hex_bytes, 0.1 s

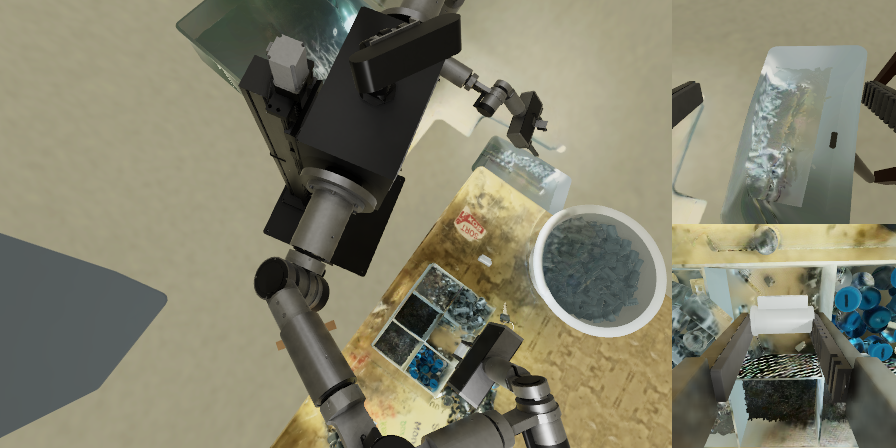R 297 880 -145, 0 100 1, -62 1 -78, 32. L 712 1157 506, 71 65 -27, -38 2 -93, 92. Base. Head -40 52. Camera 972, 0 98 18, 100 0 0

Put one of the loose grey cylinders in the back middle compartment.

7FD83A84B7EF7F2805FFF800800800800800800000800800800800800
